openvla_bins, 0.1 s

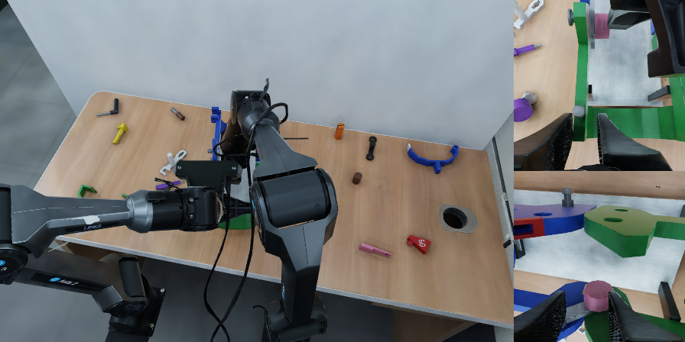R -58 -25 873, -20 39 90, 2 92 -39, 37. L -90 74 802, -1 9 100, 100 0 1, 22. Camera 807, 1 -57 -82

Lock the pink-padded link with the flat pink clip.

131 123 127 131 127 126 102 130 127 126 127 129 131 63
